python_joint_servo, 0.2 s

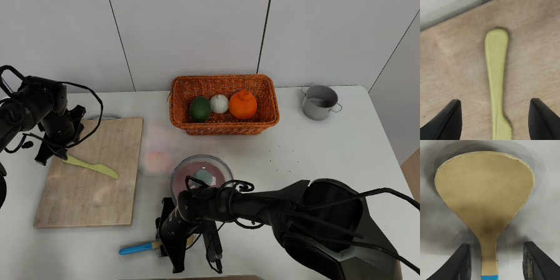R joints 55 123 -71 35 29 104, 204 88 16, -9 40 -91, -98 -17 2, 35. L joints -2 118 -91 15 62 -76, 433 325 103, 8 20 -98, 92 -40 0, 45. Camera 11 -11 750, 55 -3 -84, -5 -100 0
right.servo_j([0.964, 2.154, -1.236, 0.613, 0.514, 1.821])
right.gripper.move(0.035)
left.servo_j([-0.035, 2.059, -1.597, 0.257, 1.083, -1.328])
left.gripper.move(0.045)

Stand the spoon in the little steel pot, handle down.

right.servo_j([0.966, 2.160, -1.240, 0.619, 0.499, 1.814])
right.gripper.move(0.030)
